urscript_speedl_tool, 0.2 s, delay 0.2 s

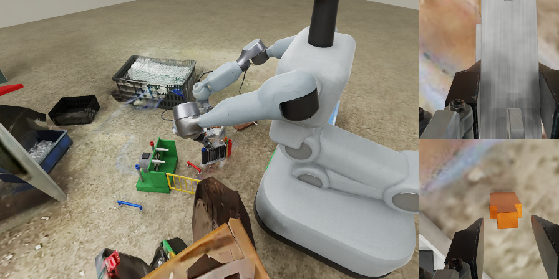R -29 990 1038, 6 99 -11, -89 0 -46, 32. L 23 983 898, 53 82 21, 37 0 -93, 29. Camera 1090, 0 71 70, 100 0 0

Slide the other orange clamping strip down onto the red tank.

speedl(in_tool([-0.001, 0.000, 0.009, 0.00, 0.00, 0.00]), a=5) # right
rq_move(173) # right
speedl(in_tool([0.000, 0.000, 0.000, 0.00, 0.00, 0.00]), a=5) # left
rq_move(255) # left
